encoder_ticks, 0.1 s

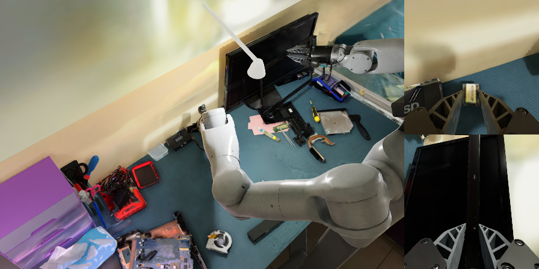R joints 11 -20 -34 -99 5 -5 -12, 575 -212 284, 83 51 -22, 24 3 97, 16. L joints 39 -60 -26 -63 -73 36 19, 629 160 37, 63 -13 -76, -21 -98 0, 23. Camera -87 632 1063, 52 -35 -78, -56 -83 0
2171,1815,1657,926,2105,1993,1917,16,2496,1362,1753,1336,1215,2458,2265,23

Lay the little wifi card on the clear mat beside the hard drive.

2164,1791,1661,902,2115,2039,1907,0,2533,1421,1744,1240,1200,2460,2292,0
